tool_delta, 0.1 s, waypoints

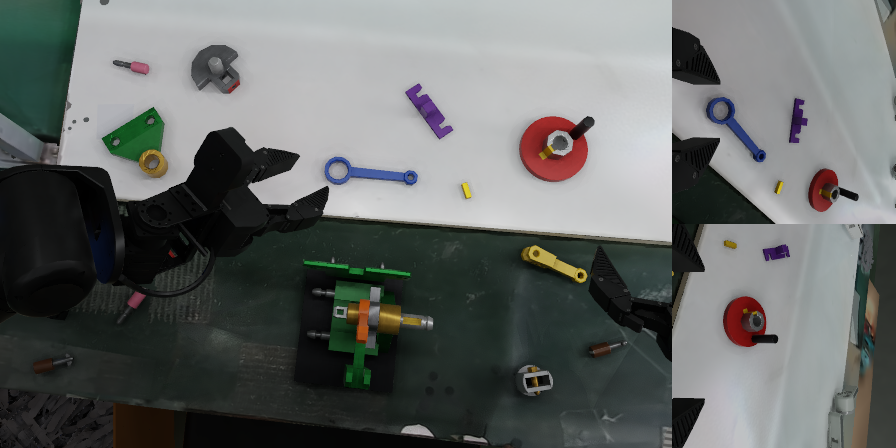R 358 777 133, -16 60 78, 98 0 20, 108. L -40 807 209, 56 70 44, 66 -5 -75, 51. Camera 893, 0 98 19, 100 0 0

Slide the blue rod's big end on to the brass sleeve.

L498502510500500502501
